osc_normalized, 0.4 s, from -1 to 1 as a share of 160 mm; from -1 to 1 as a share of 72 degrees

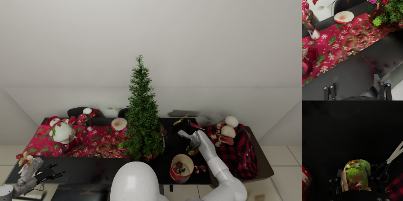R 496 -350 68, 16 4 -99, 71 -70 9, 45. L 260 524 292, 70 -42 -57, -52 -85 -1, 71. Camera -73 -36 1238, 69 0 -72, 0 -100 0

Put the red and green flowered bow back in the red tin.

[-0.288, -0.055, 0.512, 0.212, -0.056, 0.074, 1.00, 0.000, 0.000, 0.000, 0.000, 0.000, 0.000, -1.00]
